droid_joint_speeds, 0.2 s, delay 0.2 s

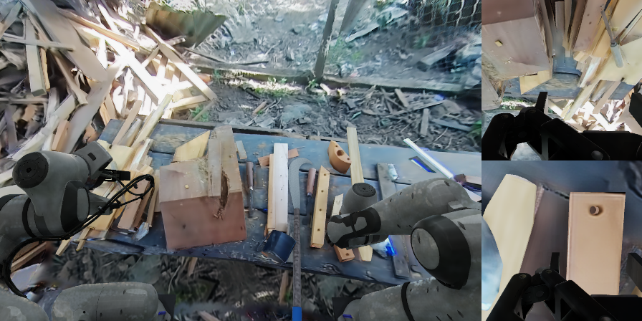R joints 7 -1 1 -169 -1 158 -5, 275 -346 26, -17 -3 -98, -22 97 1, 75. L joints 4 -62 7 -160 4 127 7, 352 443 400, 48 1 -88, 1 100 2, 89. Camera -88 31 1159, 55 2 -83, 2 -100 -1

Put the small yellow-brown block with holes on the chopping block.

[0.00, 0.04, 0.00, 0.00, 0.00, 0.05, -0.02, 0.83, 0.00, 0.00, 0.00, 0.00, 0.00, 0.00, 0.00, 0.00]
